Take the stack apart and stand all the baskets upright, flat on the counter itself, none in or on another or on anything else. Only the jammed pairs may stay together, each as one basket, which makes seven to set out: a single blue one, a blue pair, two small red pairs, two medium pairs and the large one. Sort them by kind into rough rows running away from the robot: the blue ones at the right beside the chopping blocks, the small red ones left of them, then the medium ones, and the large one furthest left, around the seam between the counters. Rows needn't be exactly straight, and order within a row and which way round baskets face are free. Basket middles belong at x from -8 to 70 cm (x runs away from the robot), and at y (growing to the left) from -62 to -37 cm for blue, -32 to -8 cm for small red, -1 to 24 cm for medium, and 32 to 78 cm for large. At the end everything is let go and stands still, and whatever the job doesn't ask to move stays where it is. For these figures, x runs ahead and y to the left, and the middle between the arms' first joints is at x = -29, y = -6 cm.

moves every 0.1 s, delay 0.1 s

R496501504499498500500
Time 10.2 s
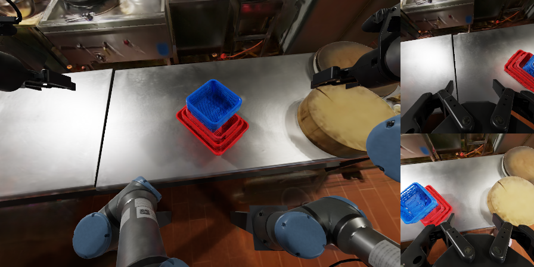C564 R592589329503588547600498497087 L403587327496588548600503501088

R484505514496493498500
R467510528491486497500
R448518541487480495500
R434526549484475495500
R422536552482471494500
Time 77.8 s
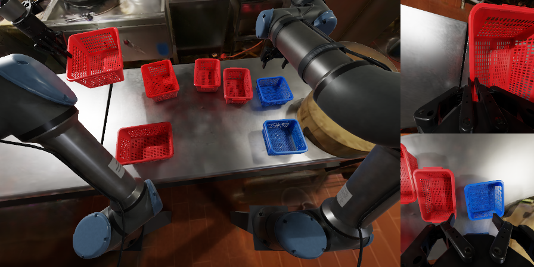C564 R590644406500600499600500498087 L355621402520598507593479530011

hold
L499510501
L496537504
L495572507
L496598505
L501604499
L505593493
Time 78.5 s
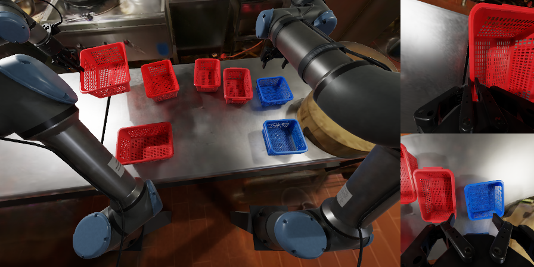C564 R590644406500600499600500498087 L353647404520598507593479530011

L506563492
L504529496
L501507499
hold
hold
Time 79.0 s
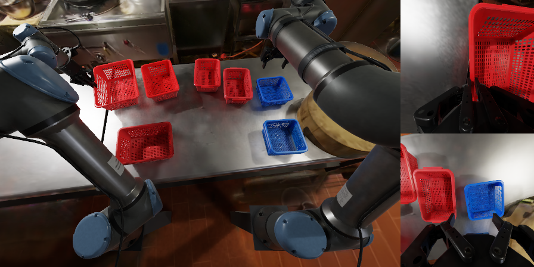C564 R590644406500600499600500498087 L355668402520598507593479530011

hold
L500506500
L500511500
L501512500
L501508500
L501504500500500500515
L500502500500500500515
L501501500500500500515
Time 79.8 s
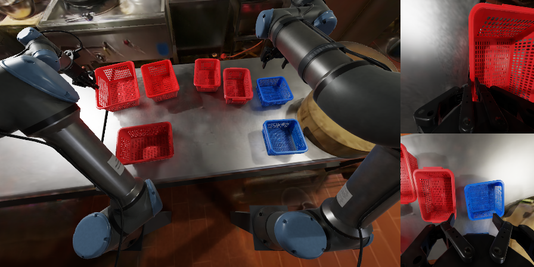C564 R590644406500600499600500498087 L355671402520598507593479530015

L501500500500500500506
L501500500
L501500500
L501500500
L500500500
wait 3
L500476500
L500451500
L481441494500500500540
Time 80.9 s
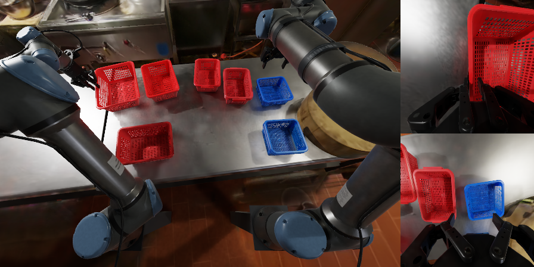C564 R590644406500600499600500498087 L355667402520598507593479530026

L462450489500500500540
L448458484500500500540
L448459484500500500540
L467475489500500500534
L485490495500500500521
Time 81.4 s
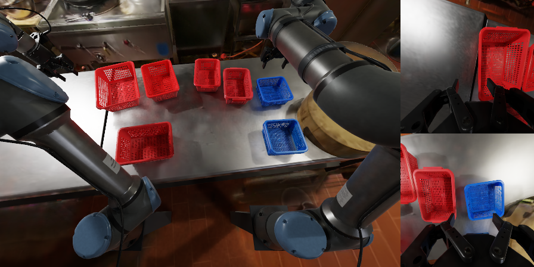C564 R590644406500600499600500498087 L340647398520598507593479530066

L500501500500500500508
hold
hold
hold
hold
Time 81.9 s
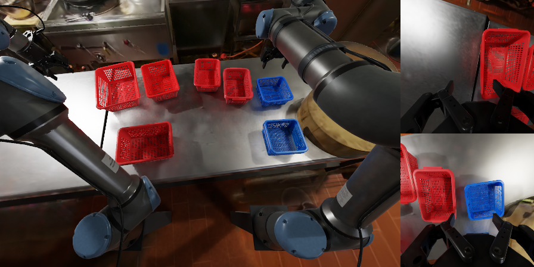C564 R590644406500600499600500498087 L336644396520598507593479530087

hold
hold
hold
hold
hold
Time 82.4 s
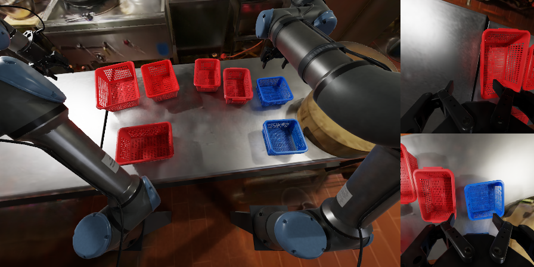C564 R590644406500600499600500498087 L336644396520598507593479530087

hold
hold
hold
hold
hold
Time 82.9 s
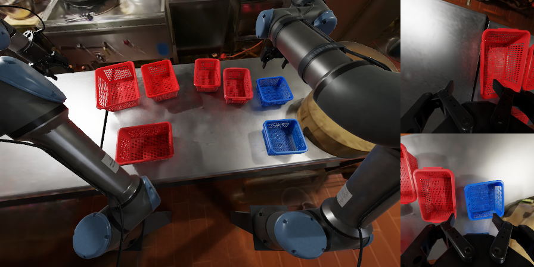C564 R590644406500600499600500498087 L336644396520598507593479530087

done
